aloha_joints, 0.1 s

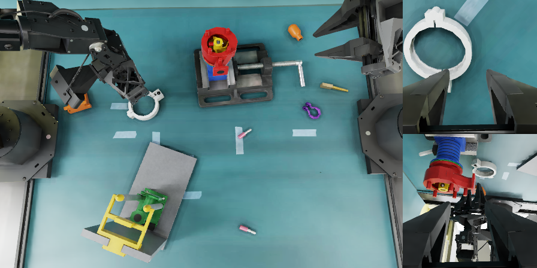R joints -36 -37 40 22 54 133, 115 -200 248, 9 63 -77, -99 0 -12, 31. L joints 23 0 35 1 54 165, 119 181 66, 0 0 -100, 80 60 0, 34. Camera -142 2 673, 23 2 -97, -1 -100 -2
[0.399, 0.005, 0.606, 0.012, 0.944, 2.872, 0.44, -0.628, -0.646, 0.698, 0.392, 0.948, 2.329, 0.40]

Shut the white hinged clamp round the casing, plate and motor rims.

[0.398, 0.022, 0.621, 0.013, 0.914, 2.866, 0.44, -0.628, -0.646, 0.698, 0.392, 0.948, 2.329, 0.41]
